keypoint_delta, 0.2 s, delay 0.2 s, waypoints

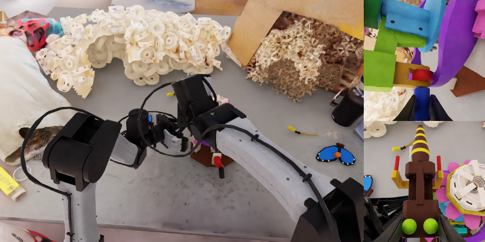R 40 524 461, 1 64 77, 100 0 -1, 30. L 6 660 516, 81 21 55, 0 94 -35, 13. Camera 752, 0 78 62, 100 0 0

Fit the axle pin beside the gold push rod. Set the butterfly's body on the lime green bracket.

R498502502530500499470500499 L499500501502494500502504496
